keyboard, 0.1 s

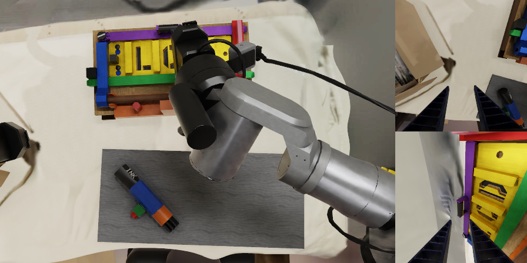R -23 634 230, -20 71 68, 8 70 -71, 32. L -299 606 38, -6 98 20, 97 0 26, 44. Camera 749, 3 100 10, 100 -3 0

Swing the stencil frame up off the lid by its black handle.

R> a1 w1 x1
